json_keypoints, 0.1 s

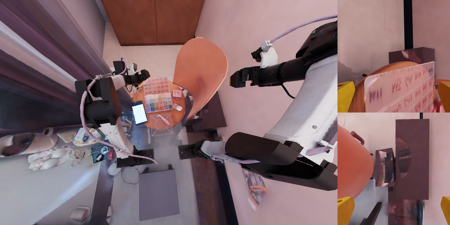R 278 -346 313, 46 1 -89, 1 -100 -1, 94. L 521 104 50, 48 -66 -57, -6 -67 74, 91. Camera 63 15 631, 30 -9 -95, -11 -99 6
{"right": {"points": [222.5, -347.5, 419.3, 276.8, -288.8, 313.1, 278.3, -402.8, 312.1]}, "left": {"points": [463.5, 183.6, 118.1, 518.1, 66.3, 90.6, 524.7, 141.3, 8.7]}}

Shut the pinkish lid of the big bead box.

{"right": {"points": [222.5, -347.4, 419.4, 276.9, -288.8, 313.3, 278.4, -402.8, 312.3]}, "left": {"points": [461.5, 169.8, 115.5, 516.5, 52.8, 86.7, 521.4, 129.0, 4.7]}}
